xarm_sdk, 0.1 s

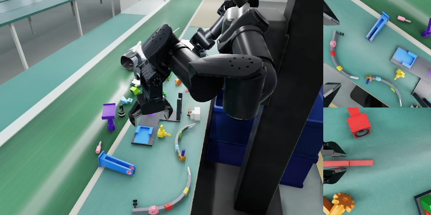R 223 -375 21, 4 20 -98, 98 -21 -1, 25. L 259 370 263, 6 -9 -99, -82 -58 0, 107. Camera 52 989 788, 21 -79 -57, -97 -26 0
right.set_servo_cartesian([223.5, -375.1, 21.2, -179.7, -11.5, 77.8])
right.set_gripper_position(200)
left.set_servo_cartesian([259.0, 370.0, 262.8, -179.9, -6.0, -54.8])
left.set_gripper_position(850)

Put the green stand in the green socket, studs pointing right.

right.set_servo_cartesian([227.2, -385.1, 57.7, -180.0, -10.5, 78.3])
right.set_gripper_position(287)
left.set_servo_cartesian([259.0, 369.9, 262.8, -179.9, -6.0, -54.8])
